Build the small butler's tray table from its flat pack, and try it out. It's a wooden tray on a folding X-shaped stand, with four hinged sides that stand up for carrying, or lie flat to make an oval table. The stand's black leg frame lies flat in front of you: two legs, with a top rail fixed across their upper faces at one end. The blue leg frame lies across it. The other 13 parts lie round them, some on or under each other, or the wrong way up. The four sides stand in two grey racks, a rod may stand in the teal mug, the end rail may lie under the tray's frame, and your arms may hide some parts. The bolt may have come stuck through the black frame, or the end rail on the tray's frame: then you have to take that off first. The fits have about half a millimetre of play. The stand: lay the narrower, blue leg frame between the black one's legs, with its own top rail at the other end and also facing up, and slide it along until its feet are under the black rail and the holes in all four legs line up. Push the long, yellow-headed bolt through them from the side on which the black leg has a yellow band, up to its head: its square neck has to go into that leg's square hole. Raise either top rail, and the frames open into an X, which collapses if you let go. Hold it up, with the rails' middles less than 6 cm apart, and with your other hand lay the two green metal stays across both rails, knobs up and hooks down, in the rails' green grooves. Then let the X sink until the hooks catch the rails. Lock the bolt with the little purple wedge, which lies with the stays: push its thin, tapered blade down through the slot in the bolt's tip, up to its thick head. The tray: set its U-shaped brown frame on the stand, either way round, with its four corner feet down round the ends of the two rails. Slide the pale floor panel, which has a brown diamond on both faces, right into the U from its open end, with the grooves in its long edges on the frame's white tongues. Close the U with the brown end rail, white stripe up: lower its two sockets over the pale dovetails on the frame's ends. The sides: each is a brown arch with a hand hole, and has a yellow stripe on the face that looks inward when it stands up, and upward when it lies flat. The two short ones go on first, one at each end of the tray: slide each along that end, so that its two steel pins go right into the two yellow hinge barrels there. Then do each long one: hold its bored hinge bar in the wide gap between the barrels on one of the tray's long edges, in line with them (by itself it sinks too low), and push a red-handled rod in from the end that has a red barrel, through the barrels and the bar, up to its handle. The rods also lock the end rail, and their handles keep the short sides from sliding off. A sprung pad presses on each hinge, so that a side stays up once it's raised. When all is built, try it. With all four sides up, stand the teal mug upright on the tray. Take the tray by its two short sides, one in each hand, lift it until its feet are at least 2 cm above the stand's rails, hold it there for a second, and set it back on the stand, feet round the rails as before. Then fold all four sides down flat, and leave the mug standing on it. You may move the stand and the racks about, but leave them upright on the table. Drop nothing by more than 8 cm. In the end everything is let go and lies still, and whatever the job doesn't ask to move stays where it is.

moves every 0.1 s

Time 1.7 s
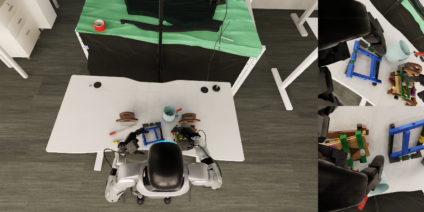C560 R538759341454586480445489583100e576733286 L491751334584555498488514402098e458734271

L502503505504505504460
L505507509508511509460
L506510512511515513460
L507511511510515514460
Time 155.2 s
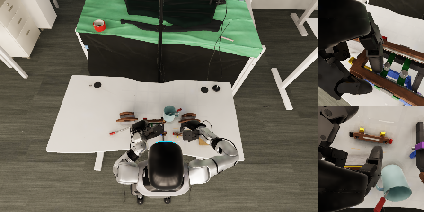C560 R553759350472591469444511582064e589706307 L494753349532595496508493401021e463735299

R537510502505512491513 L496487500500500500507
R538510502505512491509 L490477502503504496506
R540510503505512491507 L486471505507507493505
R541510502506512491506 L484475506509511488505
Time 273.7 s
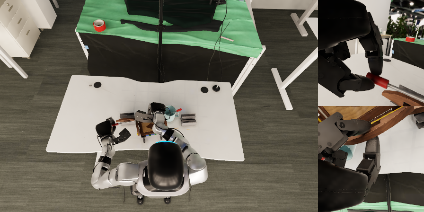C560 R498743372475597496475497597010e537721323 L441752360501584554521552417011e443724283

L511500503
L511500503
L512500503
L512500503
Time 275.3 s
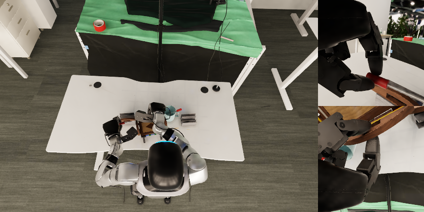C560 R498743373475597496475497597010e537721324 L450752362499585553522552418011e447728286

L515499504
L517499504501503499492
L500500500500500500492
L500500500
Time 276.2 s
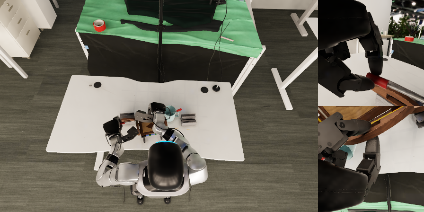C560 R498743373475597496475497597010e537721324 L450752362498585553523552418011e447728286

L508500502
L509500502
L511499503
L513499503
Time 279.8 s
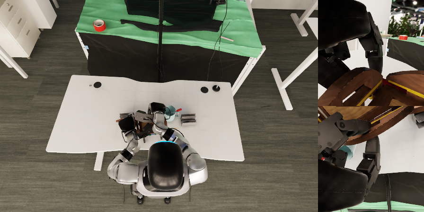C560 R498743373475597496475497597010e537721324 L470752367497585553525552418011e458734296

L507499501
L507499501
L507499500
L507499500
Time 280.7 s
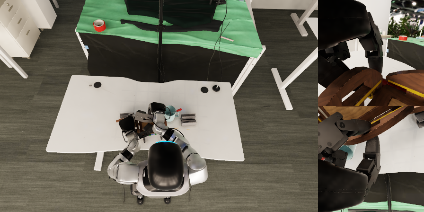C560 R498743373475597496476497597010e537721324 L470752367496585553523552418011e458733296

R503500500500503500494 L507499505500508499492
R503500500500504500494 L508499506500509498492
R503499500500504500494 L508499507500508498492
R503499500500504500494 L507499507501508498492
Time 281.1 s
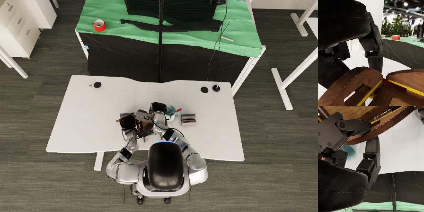C560 R500743373475597498481497598010e537721324 L471752369500585553516552416011e456732297

R502500499500503500494 L507499507501508498492
R501500499500503500494 L506499506500508498492
R501500499500503500494 L506499506500507498492
R501500499500503500494 L505499506500507498492
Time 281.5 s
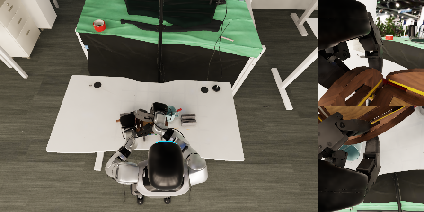C560 R501743373475597499485497599010e537721323 L472752371504585553509553415010e455731298

L505499505500505498492
R499499498 L503499503500503498492
R498499498 L503499501
R497499498 L502499500
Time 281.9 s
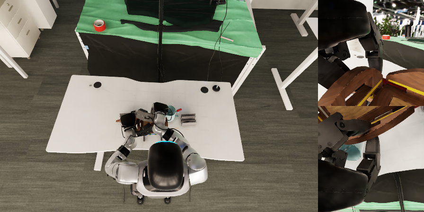C560 R502743373475597500487497599010e537721323 L473752372506585553507553415010e455731299

R497499499 L502499500
R497499499 L502499500
R497500499 L502499500
R497500499 L502499500
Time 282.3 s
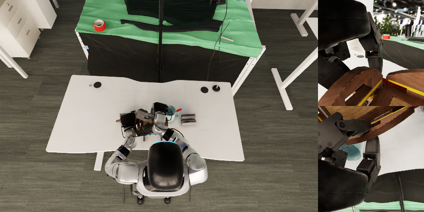C560 R502743373475597500487497599010e537721323 L473752372506585553507552415010e455731299

R498500499 L502499500
R499500499500499500520 L502499501500500499520
R500500500499500500520 L502500501500500500520
R500500500500500500516 L502500501500500500517
R506500504501503500510 L497502500500498501511
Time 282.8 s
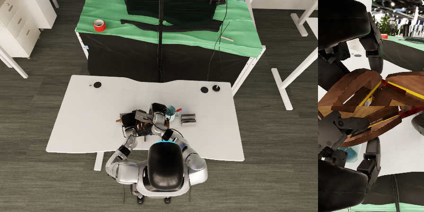C560 R500743372474597497483499599017e537721323 L475752373509584553506552415017e455731299

R510494505501503499508 L494496496499498501509
R511488505501503499507 L493490492499498501507
R519481507503504496506 L487488480496498500506
R527476511506504494505 L481491471493498499506
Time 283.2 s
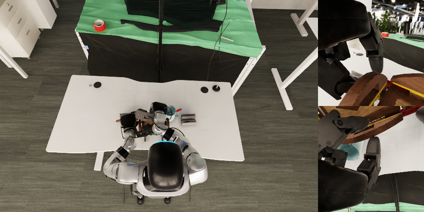C560 R502739372476597497483499599020e539719325 L473750368509587549507548413020e452730297

R527478511507504494505 L480492473493498498506
R532483512508504492505 L478493483491498496505
R539486513509505489505 L474495491488498495505
R540487515510505488505 L472498495488498496505
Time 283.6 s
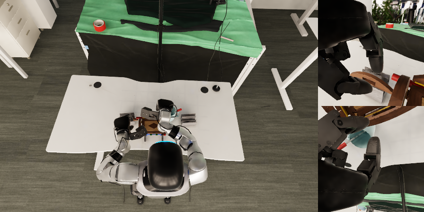C560 R511735374486599504484494598020e546717327 L466748361513592538509537407020e446726292

R540490515511504488500 L472499500487498495505
R542493515511504488500 L469501505486498494505
R540494515511504489500 L470501507487497495505
R540496515511504489500 L470505514488497495505
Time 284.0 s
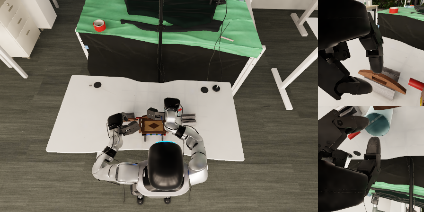C560 R522734377500599513482487598020e554717327 L459749363519595522510521403020e443722294

R541497515511504489500 L469509518487498495505
R542497515511504489500 L469511519488497496505
R534499513510504491500 L474514516490497497505
R528502511508504493500 L482515514493497498505
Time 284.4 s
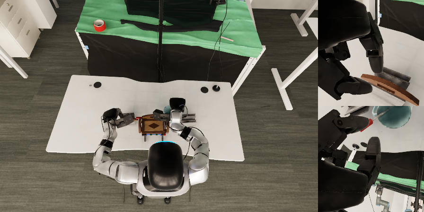C560 R531735380511597521480481596020e560718325 L451752369524596511511509401020e444719301

R525503510507504494500 L486514512495498499505
R525502510507505495500 L488511510496498499505
R523501509506505496500 L489509509497498500505
R521500509505505497500 L490507507497498500505
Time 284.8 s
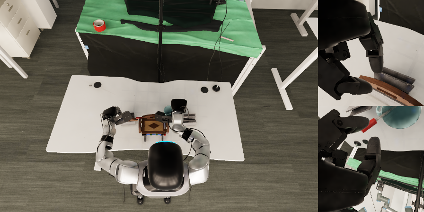C560 R535738381515596525479479595020e561720324 L450756373526596507511504401020e446719306

R521498509505505497500 L490506506498498500505
R520499508505505497500 L490505506498498500505
R521499507505505497500 L491505507498498500505
R520499507505505498500 L491504506499498500505
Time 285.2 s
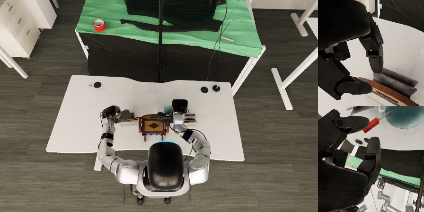C560 R537740382518595527478477595020e562720323 L448758375527596505512501401021e448718310

R518497507504505498500 L492503503499498501505
R516495507503505499500 L493501501500498501505
R515495506503505499500 L495498502500498501505
R514494506503505500500 L495498502501498501505
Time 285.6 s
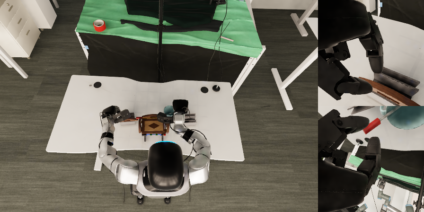C560 R538741382519594527478477595020e562721323 L448759375527596504512501401021e449718311

R514493506504505500500 L495498502500498501505
R514494506503505500500 L494498501500498502505
R510495504503504500500 L495498501500499501505
R506497502 L497499500500499501505
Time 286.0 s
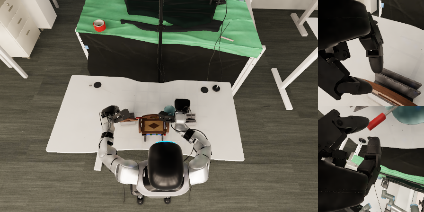C560 R541739383520594528481475595020e563720323 L447758375527596504513501401021e449718311

R503498501 L498499500500500501505
R502499501 L499499500500500500505
L499500500500500500505
L500500500500500500505
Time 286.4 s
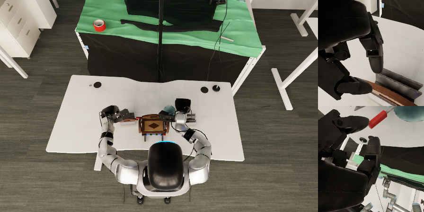C560 R541739383520594529482474595020e563720323 L447758375526596504513501401021e448718311

L500500500500500500505
L500499501501500500505
R501505502 L501504498506500500505
R502510503 L501509496512501500505
R502513504499499500500 L503512497512501500505
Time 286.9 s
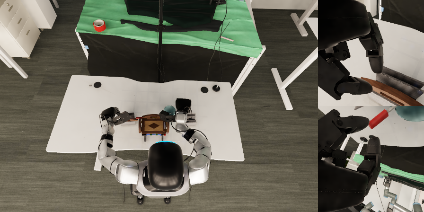C560 R542741384521593530482473595020e563721322 L447761374525596511513508401021e448719309

R500513503 L504509500509501500505
R500511503 L504509500505501500505
R499510502 L501510498502500500505
R499510502 L502511499501500499505
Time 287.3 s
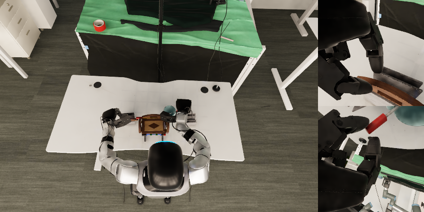C560 R543744385521593530481474595020e562722322 L448763375525595518512515402021e449721308

R499510502 L503511499500500499505
R499509502499498501500 L503509499499500500505
R498506501 L502505500500500500505
R497503500 L502503500500500500505
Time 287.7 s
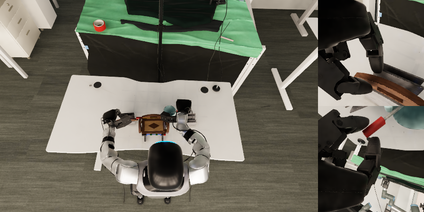C560 R544746386521593530480474594020e562723321 L448765375526595518513515402021e450722308

R497502499 L502503499500500500505
R497502499 L502502499500501500505
R497502499 L502502499500501500505
R497501499 L502503499499500500505
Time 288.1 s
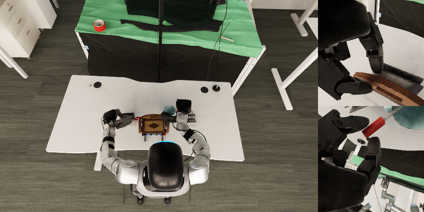C560 R544746386521593530480474595020e562723321 L448765375526595518512515402021e450722308

R498501499 L500502499499500500505
R498501499 L500501499499500500505
L500500500500500500505
L500500500500500500505
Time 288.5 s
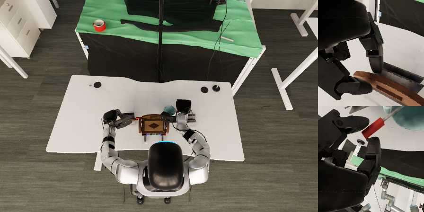C560 R543746386520593530480474595020e562723321 L448766375526595518512515402021e450722309

L500500500500500500505
R499500500500500500478 L500500500500500500477
R499500500500500500478 L500500500500500500477
R500500500500500500486 L500500500500500500485
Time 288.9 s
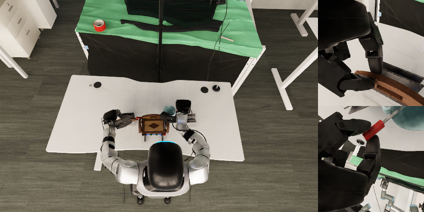C560 R543746386520593530480474595011e562723321 L448766375526595518512515402010e450722309

R501500500500500499493 L500500500500500500493
R501500500500500499493 L500500500500500500493
R500500500500500500493 L500500500500500500493
hold
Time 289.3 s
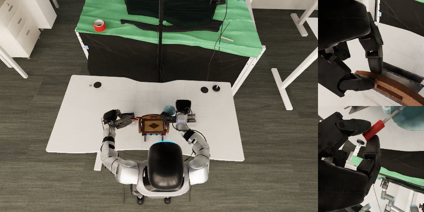C560 R543746386520593530480474595011e562722322 L448766375526595518512515402010e450722308

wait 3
R501488500 L500495500
R502476500 L500490500
R503465500 L499486500
R503461500 L499484500
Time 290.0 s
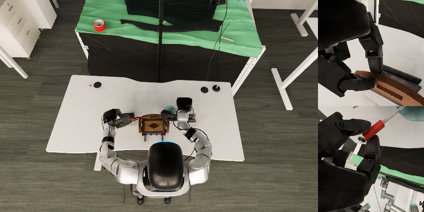C560 R544739386520594529480475595011e564719323 L448763375524596517511515402010e449721307

R504459499 L499483500
R505457498 L500482500
R504468499 L500487500
R505466495 L500477500
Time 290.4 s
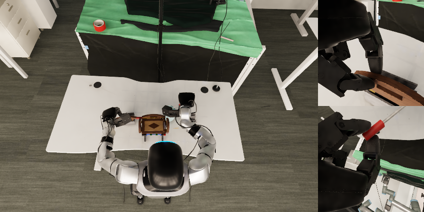C560 R545727385520594529479476595011e568713325 L448758375524596517511514402010e447720306

R506460492 L500465499
R508451477501501504493 L500454499
R505454462500500507493 L502453499
R508465456500499514493 L502454499
